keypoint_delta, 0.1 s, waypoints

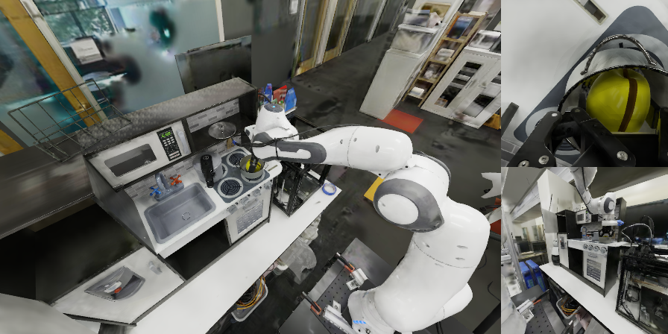R -1 697 632, -24 97 5, -20 0 -98, 64. Camera 987, -1 74 67, 100 1 0

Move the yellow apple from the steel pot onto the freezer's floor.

R503500491494500492498498500
